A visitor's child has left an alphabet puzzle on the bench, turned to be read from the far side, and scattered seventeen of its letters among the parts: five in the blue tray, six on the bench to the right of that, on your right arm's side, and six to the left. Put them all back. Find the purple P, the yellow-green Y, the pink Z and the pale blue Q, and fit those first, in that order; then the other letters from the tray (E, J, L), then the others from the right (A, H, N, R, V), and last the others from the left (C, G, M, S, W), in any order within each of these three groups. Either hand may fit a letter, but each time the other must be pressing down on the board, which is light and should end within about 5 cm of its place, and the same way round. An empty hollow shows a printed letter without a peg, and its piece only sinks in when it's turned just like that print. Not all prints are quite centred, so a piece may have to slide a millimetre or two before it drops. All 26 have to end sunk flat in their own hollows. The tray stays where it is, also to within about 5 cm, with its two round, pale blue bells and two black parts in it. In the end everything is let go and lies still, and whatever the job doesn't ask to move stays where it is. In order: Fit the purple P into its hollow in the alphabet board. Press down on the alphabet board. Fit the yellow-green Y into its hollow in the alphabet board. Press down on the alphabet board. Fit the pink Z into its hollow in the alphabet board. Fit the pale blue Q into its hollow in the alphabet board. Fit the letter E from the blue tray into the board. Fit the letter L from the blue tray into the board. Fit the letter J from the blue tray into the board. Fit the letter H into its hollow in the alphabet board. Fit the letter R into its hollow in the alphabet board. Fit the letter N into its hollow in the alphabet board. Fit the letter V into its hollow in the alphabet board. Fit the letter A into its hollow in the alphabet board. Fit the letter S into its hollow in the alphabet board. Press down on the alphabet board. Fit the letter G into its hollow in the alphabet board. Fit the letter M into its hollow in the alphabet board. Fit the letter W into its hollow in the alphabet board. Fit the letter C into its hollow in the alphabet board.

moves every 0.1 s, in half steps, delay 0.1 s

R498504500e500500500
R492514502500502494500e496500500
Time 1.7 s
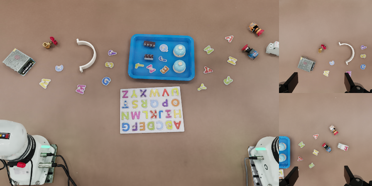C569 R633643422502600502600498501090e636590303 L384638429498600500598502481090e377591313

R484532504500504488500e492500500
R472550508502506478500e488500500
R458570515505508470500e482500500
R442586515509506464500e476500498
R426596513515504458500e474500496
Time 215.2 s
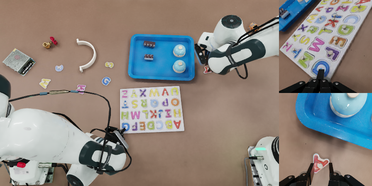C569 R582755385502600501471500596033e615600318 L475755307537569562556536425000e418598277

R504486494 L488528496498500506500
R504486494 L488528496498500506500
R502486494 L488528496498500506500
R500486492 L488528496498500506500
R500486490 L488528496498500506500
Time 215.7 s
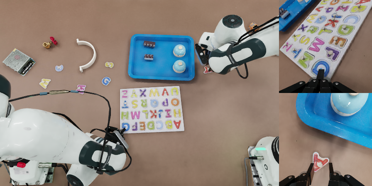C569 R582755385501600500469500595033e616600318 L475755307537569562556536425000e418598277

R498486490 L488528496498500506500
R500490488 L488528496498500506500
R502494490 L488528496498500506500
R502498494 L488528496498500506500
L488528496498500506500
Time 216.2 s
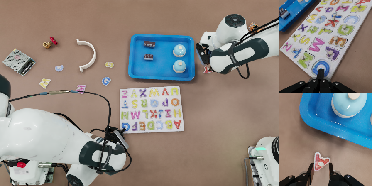C569 R582753384500600501470499595033e617599317 L475755307537569562556536425000e418598277

L488528496498500506500
L488528496498500506500
L488528496498500506500
L488528496498500506500
L488528496498500506500
L488528496498500506500
L488528496498500506500
L488528496498500506500
L488528496498500506500
R502514502 L488528496498500506500
R504526502 L488528496498500506500
R504530502 L488528496498500506500
R502532504 L488528496498500506500
R500526508 L488528496498500506500
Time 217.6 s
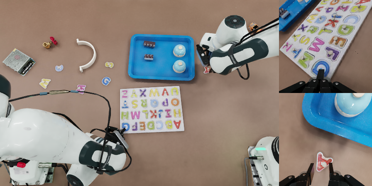C569 R583755382501600499470501595033e616599317 L475755307537569562556536425000e418598277

R498520512 L488528496498500506500
R496514514 L488528496498500506500
R496512516 L488528496498500506500
R496510516 L488528496498500506500
R496510516 L488528496498500506500
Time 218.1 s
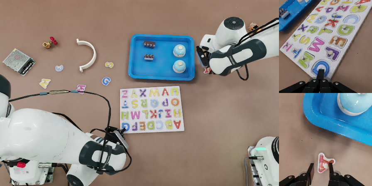C569 R583756382501600499470501595033e616600318 L475755307537569562556536425000e418598277

R496510512 L488528496498500506500
R498508508 L488528496498500506500
R500506504 L488528496498500506500
L488528496498500506500
L488528496498500506500
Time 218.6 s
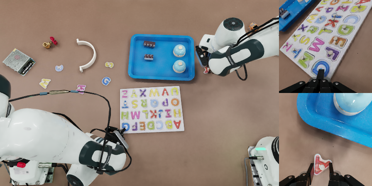C569 R583758384500600500470500595033e615601320 L475755307537569562556536425000e418598277

L488528496498500506500
R500496498500500500467 L488528496498500506500
R500496498500500500467 L488528496498500506500
R500496498500500500468 L488528496498500506500
R500496498500500500484 L488528496498500506500
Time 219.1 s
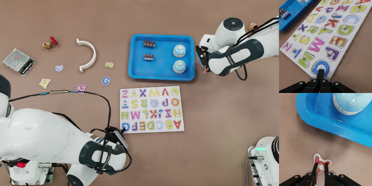C569 R583758384500600500470500595009e615601320 L475755307537569562556536425000e418598277

R500474498500500500492 L488528496498500506500
R500450498500500500492 L488528496498500506500
R498424494498506500492 L488528496498500506500
R496402488498512498492 L488528496498500506500
R486398472498522498492 L488528496498500506500
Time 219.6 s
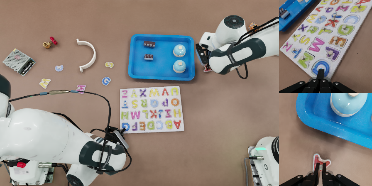C569 R582752385500600501470499596009e617599316 L475755307537569562556536425000e418598277

R473402458498532498492 L488528496498500506500
R457428439498538498492 L488528496498500506500
R449452423498542498492 L488528496498500506500
R445474413498542498492 L488528496498500506500
R446488409498542496492 L488528496498500506500
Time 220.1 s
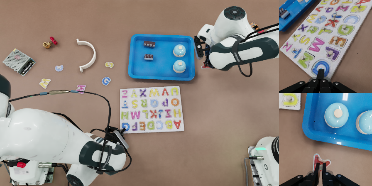C569 R573740379499600501490499600009e620594307 L475755307537569562556536425000e418598277

R448492409498542496492 L488528496498500506500
R451492411498542496492 L488528496498500506500
R453490413500542496492 L488528496498500506500
R455488413500542498492 L488528496498500506500
R458488411500542498492 L488528496498500506500
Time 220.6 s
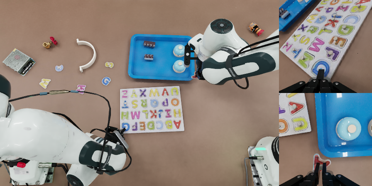C569 R560740364499600499517501599009e618593302 L475755307537569562556536425000e418598277

R460486409502542498492 L488528496498500506500
R462486409502544498492 L488528496498500506500
R462488407502544498492 L488528496498500506500
R464488407502542498492 L488528496498500506500
R468488409502542498492 L488528496498500506500
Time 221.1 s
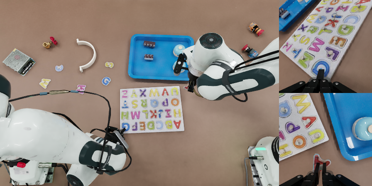C569 R552740350500600499539501592009e617592298 L475755307537569562556536425000e418598277

R470488408504542500492 L488528496498500506500
R474488406504542500492 L488528496498500506500
R476490404504542500492 L488528496498500506500
R478490404504542500492 L488528496498500506500
R482490404504544500492 L488528496498500506500
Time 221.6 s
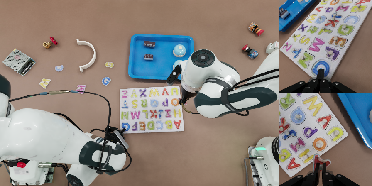C569 R544740334500600499560501580009e616591294 L475755307537569562556536425000e418598277

R484492404504544500492 L488528496498500506500
R488500406504542500492 L488528496498500506500
R492510408504542500492 L488528496498500506500
R499508434504532502492 L488528496498500506500
R503524452502526502492 L488528496498500506500
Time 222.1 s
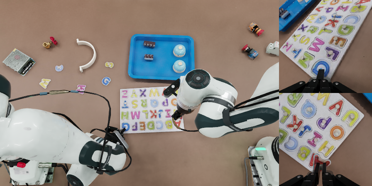C569 R540742317500600499577500564009e615591291 L475755307537569562556536425000e418598277

R505534468502522500492 L488528496498500506500
R506544474502522500492 L488528496498500506500
R504538478502516498492 L488528496498500506500
R502540482502512498492 L488528496498500506500
R500536488502510498492 L488528496498500506500
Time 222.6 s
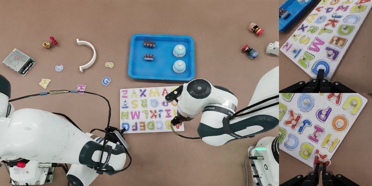C569 R541747314500600498583501555009e612592292 L475755307537569562556536425000e418598277

R500534492504510500492 L488528496498500506500
R500532494504508498492 L488528496498500506500
R500526494504506498492 L488528496498500506500
R500524496504504498492 L488528496498500506500
R498522498 L488528496498500506500
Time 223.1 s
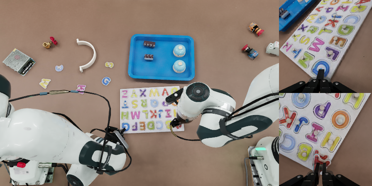C569 R541751313500600498585501553009e609593293 L475755307537569562556536425000e418598277

R498524498 L488528496498500506500
R498522498 L488528496498500506500
R498518496 L488528496498500506500
R496512496 L488528496498500506500
R496508496 L488528496498500506500
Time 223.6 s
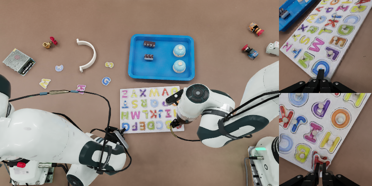C569 R541754313500600498585501553009e607594295 L475755307537569562556536425000e418598277

R496506498 L488528496498500506500
R496506498 L488528496498500506500
R496506498 L488528496498500506500
R496504498 L488528496498500506500
L488528496498500506500
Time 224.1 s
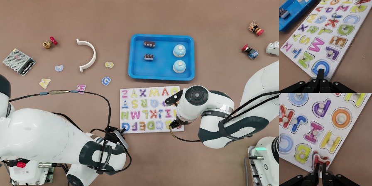C569 R541754312500600500585500553009e606595295 L475755307537569562556536425000e418598277

L488528496498500506500
L488528496498500506500
L488528496498500506500
L488528496498500506500
L488528496498500506500
R502504500500502500492 L488528496498500506500
R500508498500504500492 L488528496498500506500
R500512500 L488528496498500506500
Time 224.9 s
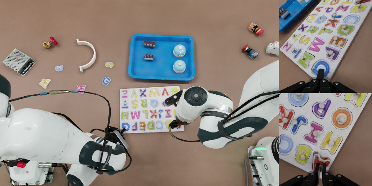C569 R541755313500600500586500551009e605595295 L475755307537569562556536425000e418598277

R498512500 L488528496498500506500
R498512500 L488528496498500506500
R496510500 L488528496498500506500
R494508500 L488528496498500506500
R494506500 L488528496498500506500
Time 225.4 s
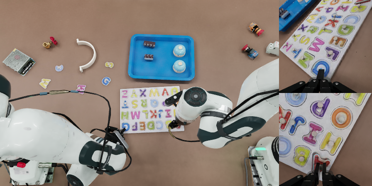C569 R540756313500600500586500550009e604596296 L475755307537569562556536425000e418598277

R494504500 L488528496498500506500
R494506500 L488528496498500506500
R494506500 L488528496498500506500
R496506500 L488528496498500506500
R496506500 L488528496498500506500
